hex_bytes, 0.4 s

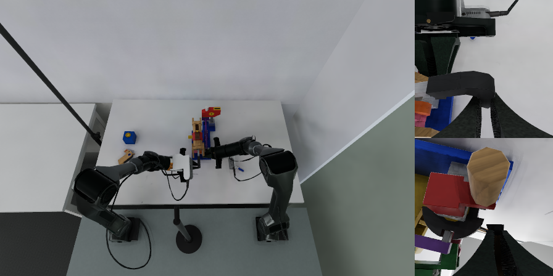R 3 916 430, -80 60 8, 7 21 -97, 10. L -39 883 361, 76 62 17, 6 20 -98, 12. Camera 980, 1 87 50, 100 -1 0

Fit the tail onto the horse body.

800800800800800800FFF7F77DD802800800800FFF
